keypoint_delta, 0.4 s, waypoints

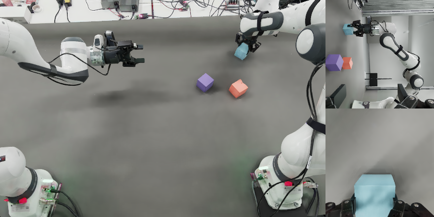R 455 996 868, -2 100 0, 75 1 -66, 53. L -87 777 659, 100 1 6, 1 -100 0, 85. Camera 1033, 0 89 45, 100 0 0

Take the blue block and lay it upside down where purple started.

R507504497529501471468500525 L501500502499498501501498501
